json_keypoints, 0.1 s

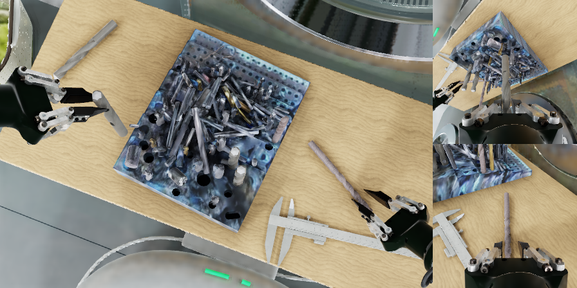R 395 -165 262, 36 60 -71, 86 -52 0, 26. L 343 249 518, 43 -56 -71, 71 69 -11, 16. Camera 202 34 1221, 20 7 -98, 34 -94 0
{"right": {"points": [351.1, -237.7, 346.7, 374.7, -153.2, 261.6, 414.5, -177.1, 261.5]}, "left": {"points": [291.0, 315.4, 603.3, 355.5, 260.9, 516.2, 330.1, 236.2, 520.1]}}

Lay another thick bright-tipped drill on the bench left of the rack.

{"right": {"points": [351.0, -237.9, 346.4, 374.3, -153.1, 261.5, 414.7, -177.4, 261.4]}, "left": {"points": [299.0, 341.1, 601.6, 361.4, 284.6, 515.4, 348.6, 269.6, 518.3]}}
